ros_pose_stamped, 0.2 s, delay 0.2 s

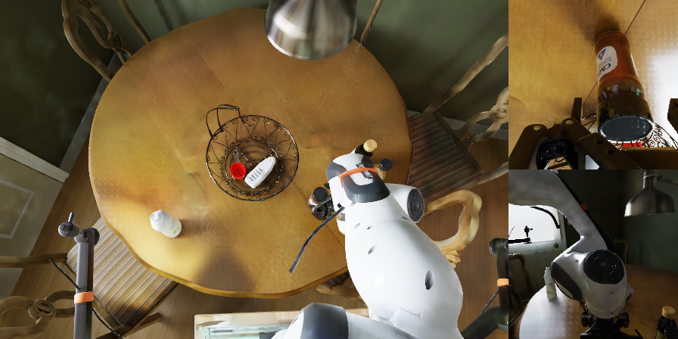R 445 -112 104, 28 37 -88, -79 61 0, 80. Camera 220 91 1004, 33 0 -94, -2 -100 0
pose: {position: {x: 0.4451, y: -0.1123, z: 0.1038}, orientation: {x: -0.430, y: 0.870, z: 0.107, w: 0.215}}
gripper: {position: 0.0795}

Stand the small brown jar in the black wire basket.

pose: {position: {x: 0.4496, y: -0.1134, z: 0.0982}, orientation: {x: -0.431, y: 0.870, z: 0.109, w: 0.215}}
gripper: {position: 0.0797}
